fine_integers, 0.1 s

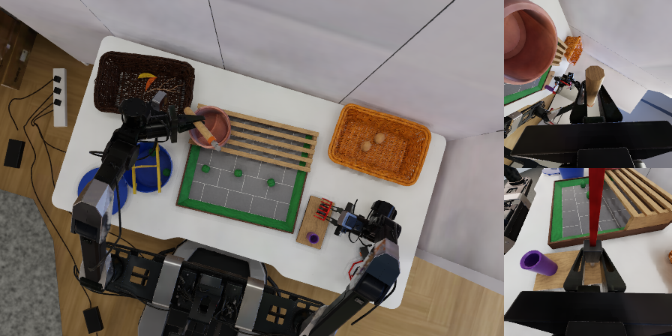R 375 -278 69, 14 92 -37, 99 -16 -2, 25. L 519 144 266, 42 -86 -28, 49 -4 87, 19. Camera 395 -37 1415, 3 1 -100, 27 -96 0
37455,-27775,6852,-16277,-13639,-10830,2475,51882,14378,26598,16720,8007,78,1886

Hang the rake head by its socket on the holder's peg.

37531,-27792,4974,-16281,-13651,-10780,10,51789,14238,26811,16724,7974,122,40
